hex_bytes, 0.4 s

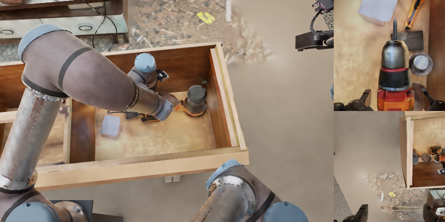R 334 483 368, 1 87 49, -100 1 -1, 88. L -96 1113 542, 0 100 -1, -14 1 99, 80. Camera 1312, -2 92 40, 100 2 0

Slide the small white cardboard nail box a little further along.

8008008008008008000008147F75E28027FC81D14F
